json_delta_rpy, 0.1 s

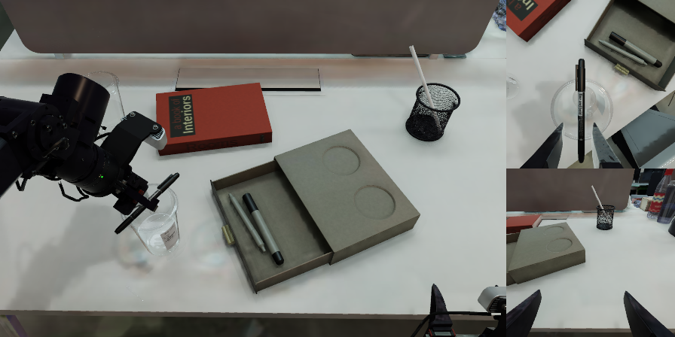R 240 -296 108, 97 3 -23, 2 -100 -4, 87. L 368 200 171, 32 -23 -92, -57 -82 1, 32. Camera -1 2 698, 62 3 -78, 2 -100 -1

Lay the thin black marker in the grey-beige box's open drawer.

{"left": {"position": {"x": 0.7, "y": -0.7, "z": -1.3}}}
